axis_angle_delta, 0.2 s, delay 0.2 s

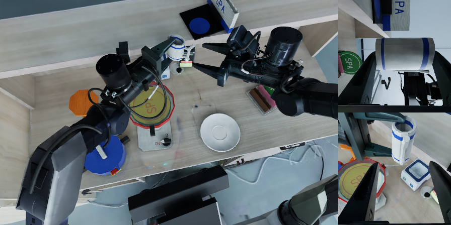R 422 -182 337, 71 68 -20, 69 -72 0, 57. L 474 -119 320, 48 -88 -1, -1 -2 100, 62. Camera 140 0 792, 34 -12 -93, -32 -95 0

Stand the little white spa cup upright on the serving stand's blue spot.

right position: 0.0 0.0 0.0; gripper: 5.6
left position: -0.1 -0.7 0.3; rotation: -0.88 0.27 0.39 1.1; gripper: 5.0
